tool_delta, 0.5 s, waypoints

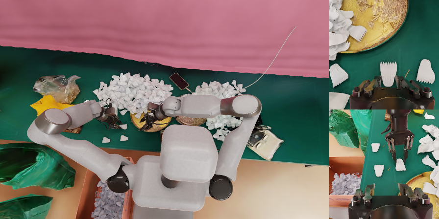R -124 1087 451, -61 79 -5, 1 7 100, 50. L -264 1218 503, 38 92 3, 8 0 -100, 29. Camera 1236, 2 89 46, 100 -2 0

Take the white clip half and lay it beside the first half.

R500500500500500500501 L498500503500500500493
